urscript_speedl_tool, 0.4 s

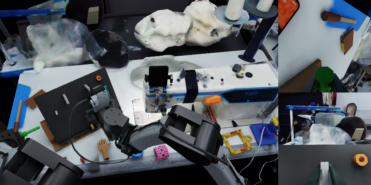R -173 643 464, -54 -10 84, 84 0 54, 8. L -416 732 332, -14 69 71, -36 -71 61, 17. Camera 820, 0 81 58, 100 0 0

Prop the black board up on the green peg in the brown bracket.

speedl(in_tool([-0.003, -0.002, -0.002, 0.01, 0.00, -0.01]), a=5) # right
rq_move(244) # right
speedl(in_tool([-0.001, 0.001, -0.001, 0.00, 0.01, 0.00]), a=5) # left
rq_move(255) # left
